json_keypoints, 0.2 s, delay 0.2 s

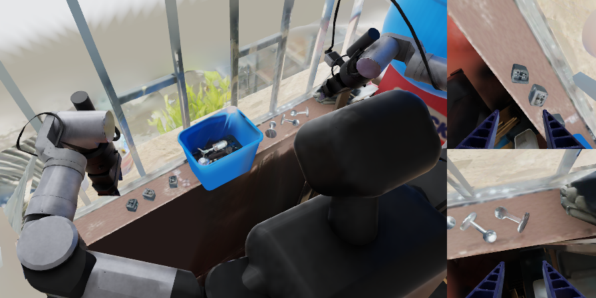R 489 -413 154, 52 0 -85, -2 -100 -1, 40. L 455 329 145, 13 -1 -99, 91 -40 12, 46. Camera -90 274 884, 56 -28 -78, -45 -89 0
{"right": {"points": [426.6, -413.4, 255.8, 490.0, -383.7, 153.9, 488.9, -443.2, 153.3]}, "left": {"points": [440.0, 330.0, 263.8, 485.5, 315.6, 148.7, 425.2, 342.5, 140.8]}}

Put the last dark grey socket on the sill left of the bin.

{"done": true}
